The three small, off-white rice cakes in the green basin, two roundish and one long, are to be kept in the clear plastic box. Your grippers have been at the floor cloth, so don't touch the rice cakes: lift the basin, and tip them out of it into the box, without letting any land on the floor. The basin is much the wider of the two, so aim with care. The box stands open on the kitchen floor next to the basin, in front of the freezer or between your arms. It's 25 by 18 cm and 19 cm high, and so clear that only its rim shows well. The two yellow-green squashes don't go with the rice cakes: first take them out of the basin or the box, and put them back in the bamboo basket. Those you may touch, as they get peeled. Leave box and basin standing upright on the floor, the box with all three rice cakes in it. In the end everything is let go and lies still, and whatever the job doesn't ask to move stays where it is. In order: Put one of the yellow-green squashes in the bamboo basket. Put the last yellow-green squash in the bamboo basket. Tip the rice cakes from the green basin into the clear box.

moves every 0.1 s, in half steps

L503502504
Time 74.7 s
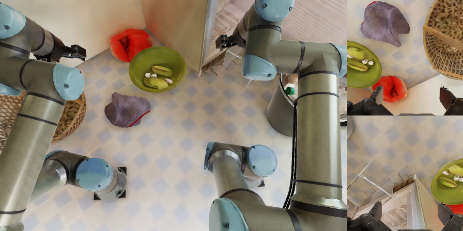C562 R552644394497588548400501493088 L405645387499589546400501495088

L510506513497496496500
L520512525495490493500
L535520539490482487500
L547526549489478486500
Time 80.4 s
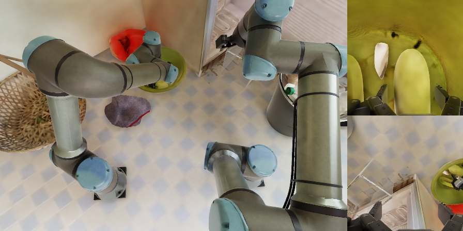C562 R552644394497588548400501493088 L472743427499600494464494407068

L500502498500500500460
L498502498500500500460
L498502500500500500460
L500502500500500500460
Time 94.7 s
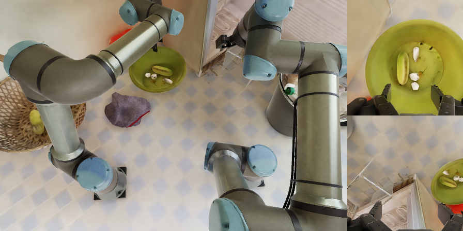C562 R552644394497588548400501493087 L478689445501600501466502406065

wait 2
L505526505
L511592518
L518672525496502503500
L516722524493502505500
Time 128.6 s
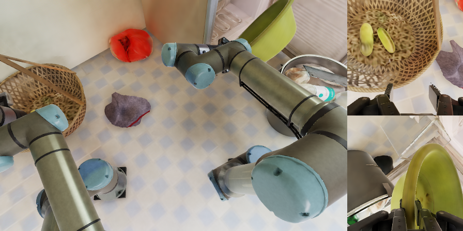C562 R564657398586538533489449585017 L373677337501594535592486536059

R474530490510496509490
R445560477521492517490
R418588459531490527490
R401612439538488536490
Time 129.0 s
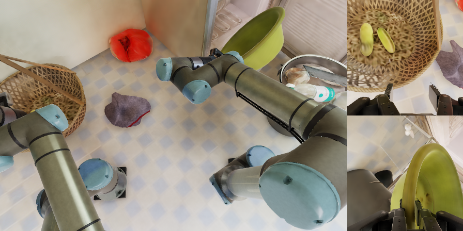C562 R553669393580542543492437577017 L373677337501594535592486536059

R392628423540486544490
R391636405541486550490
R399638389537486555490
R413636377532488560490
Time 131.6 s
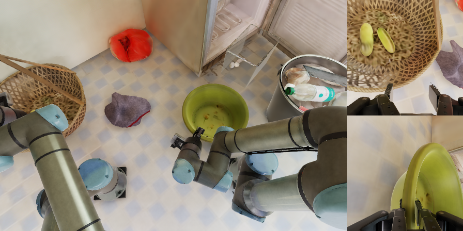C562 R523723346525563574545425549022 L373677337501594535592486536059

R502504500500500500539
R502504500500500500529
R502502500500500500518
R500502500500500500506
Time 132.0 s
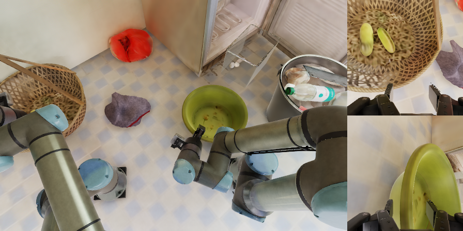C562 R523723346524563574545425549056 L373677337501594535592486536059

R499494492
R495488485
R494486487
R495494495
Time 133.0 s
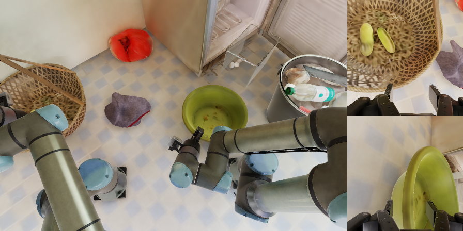C562 R521720342525563574544425549056 L373677337501594535592486536059

R472468464
R472460456
R476454451
R481446448
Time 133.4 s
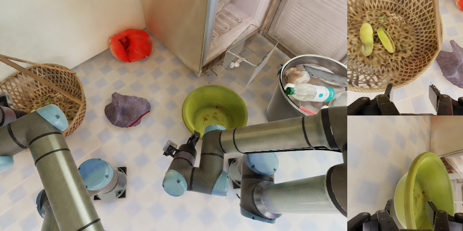C562 R516713334525563573544425550056 L373677337501594535592486536059

R490444449
R496444452
R501450459
R505458469500502500500
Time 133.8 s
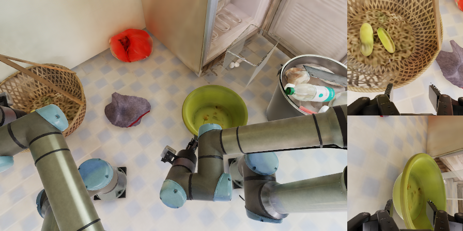C562 R516703326525563573544425550056 L373677337501594535592486536059

R505474479
R503488491
hold
hold
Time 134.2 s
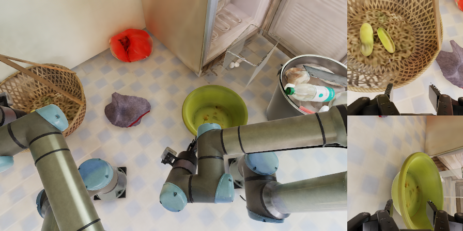C562 R516701324525563573544425549056 L373677337501594535592486536059

hold
hold
hold
hold
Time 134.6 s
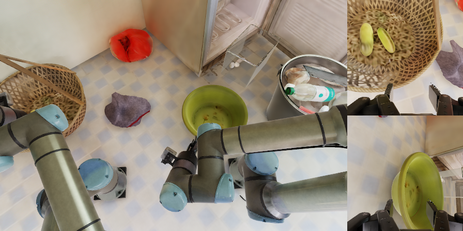C562 R516701324525563573545425549056 L373677337501594535592486536059

hold
hold
hold
hold
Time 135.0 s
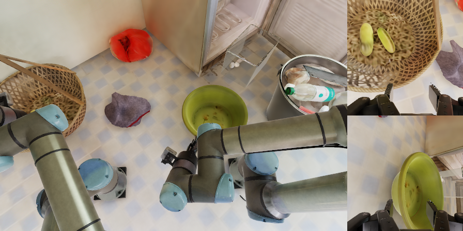C562 R516701324525563573545425549056 L373677337501594535592486536059

hold
hold
hold
hold
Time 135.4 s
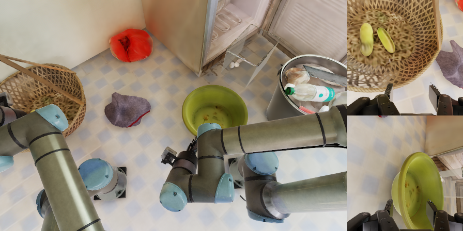C562 R516701324525563573545425549056 L373677337501594535592486536059

done
